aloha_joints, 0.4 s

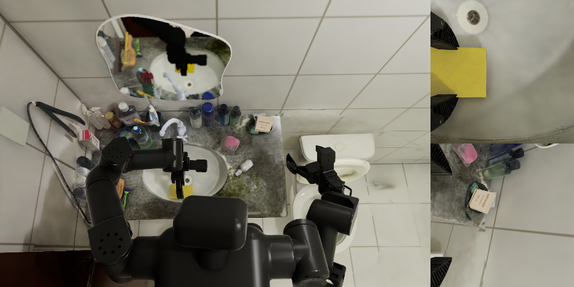R joints 23 -12 -30 -154 1 71 45, 369 -330 226, 78 22 -59, 27 -96 1, 105. L joints -71 26 -119 -85 42 50 -43, 271 157 -71, -42 0 -91, -91 -3 42, 60. Camera 22 -18 1318, 33 1 -94, -1 -100 -1
[-1.235, 0.455, -2.070, -1.477, 0.729, 0.865, -0.757, 0.57, 0.404, -0.215, -0.523, -2.691, 0.024, 1.246, 0.792, 1.00]

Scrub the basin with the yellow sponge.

[-1.213, 0.423, -2.083, -1.434, 0.649, 0.921, -0.812, 0.43, 0.404, -0.215, -0.523, -2.691, 0.024, 1.246, 0.792, 1.00]
